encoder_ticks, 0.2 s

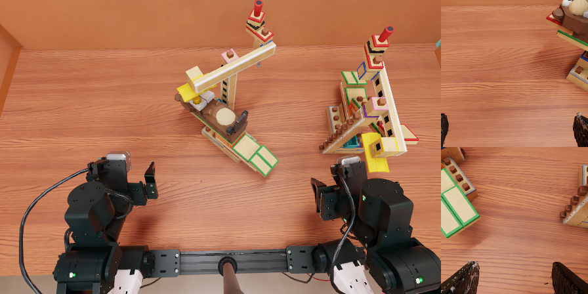R joints 11 29 43 -59 0 1, 181 -216 209, 71 12 -70, 17 -99 0, 50. L joints -1 27 35 -40 2 1, 225 239 215, 85 -5 -52, -5 -100 1, 96. Camera 60 34 796, 34 -1 -94, -3 -100 0
2173,2374,2541,1374,2053,2057,50,2039,2353,2445,1596,2072,2056,96

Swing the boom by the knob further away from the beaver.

2173,2347,2517,1355,2056,2060,50,2039,2353,2445,1596,2072,2056,96
